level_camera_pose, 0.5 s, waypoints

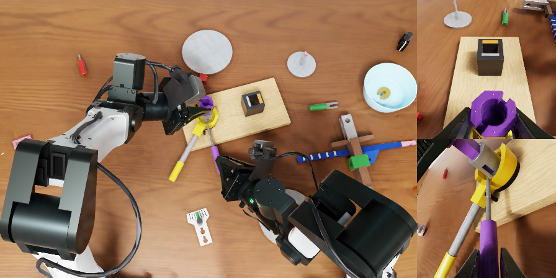R 29 852 248, -59 36 73, 68 71 20, 14. L -13 798 357, 84 48 24, 28 -1 -96, 29. Camera 898, 0 94 33, 100 0 0
R507713312441536573568571520014 L497699339584548524528499404029

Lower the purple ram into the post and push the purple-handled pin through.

R507713312441536573568571520000 L496702340584548525528499404000
